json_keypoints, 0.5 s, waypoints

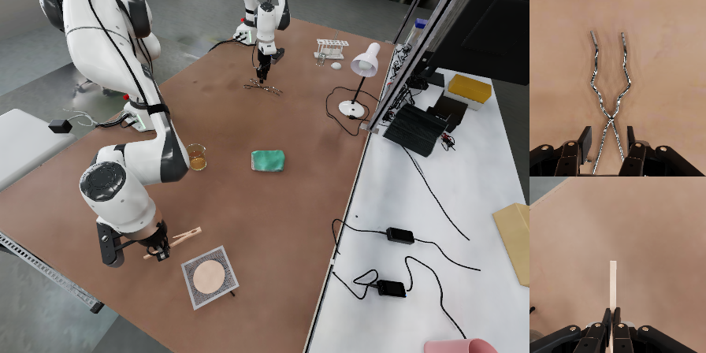R 510 -1011 90, -1 0 -100, -83 55 1, 6. L 339 4 58, 1 0 -100, -2 -100 0, 42. Camera 825 -1092 760, -20 55 -81, 90 43 7
{"right": {"points": [511.1, -1011.3, 209.8, 521.1, -1018.7, 89.8, 499.1, -1004.1, 89.9]}, "left": {"points": [338.6, 4.3, 178.5, 338.8, -26.9, 58.5, 339.9, 35.4, 58.5]}}

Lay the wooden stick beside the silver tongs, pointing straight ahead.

{"right": {"points": [517.0, -945.5, 220.4, 526.1, -950.0, 100.4, 507.5, -941.6, 100.4]}, "left": {"points": [353.5, 51.0, 205.9, 366.1, 29.2, 84.5, 358.8, 90.9, 88.6]}}
